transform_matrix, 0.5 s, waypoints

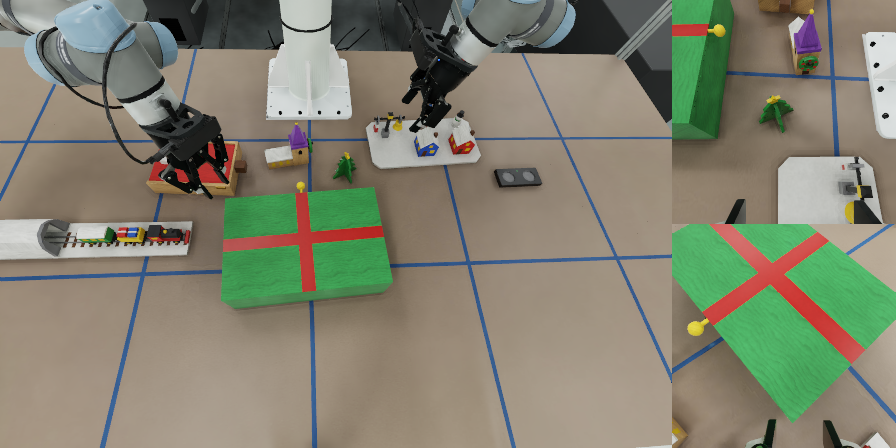R 461 -201 162, 23 24 -94, 78 -63 3, 43. L 287 236 178, 2 -38 -93, -100 -4 -1, 88. Camera 804 7 707, -41 7 -91, 6 100 5
right matrix: 0.583 0.779 0.232 0.461 0.741 -0.627 0.243 -0.201 0.334 0.031 -0.942 0.162; gripper: 0.043
left matrix: 0.038 -0.999 0.024 0.287 -0.925 -0.044 -0.378 0.236 0.379 -0.007 -0.925 0.178; gripper: 0.088

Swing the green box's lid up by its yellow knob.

right matrix: 0.729 0.613 0.303 0.441 0.580 -0.789 0.201 -0.152 0.363 0.029 -0.931 0.163; gripper: 0.044
left matrix: 0.074 -0.997 0.032 0.288 -0.905 -0.081 -0.417 0.187 0.418 0.001 -0.908 0.172
